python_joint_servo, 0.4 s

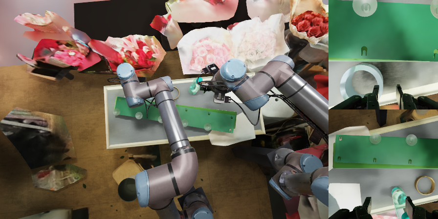R joints 106 -74 80 -96 -90 50, 549 -10 271, 1 0 -100, 55 84 1, 61. L joints 82 -47 65 -107 -90 26, 772 331 94, -1 0 -100, 55 84 0, 32. Camera 444 295 1176, 13 -6 -99, -43 -90 0
right.servo_j([1.844, -1.288, 1.398, -1.683, -1.564, 0.868])
right.gripper.move(0.061)
left.servo_j([1.432, -0.823, 1.132, -1.868, -1.566, 0.453])
left.gripper.move(0.032)

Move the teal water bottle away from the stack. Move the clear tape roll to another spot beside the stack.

right.servo_j([1.819, -1.080, 1.130, -1.621, -1.564, 0.836])
right.gripper.move(0.062)
left.servo_j([1.407, -0.844, 1.161, -1.881, -1.568, 0.424])
left.gripper.move(0.044)
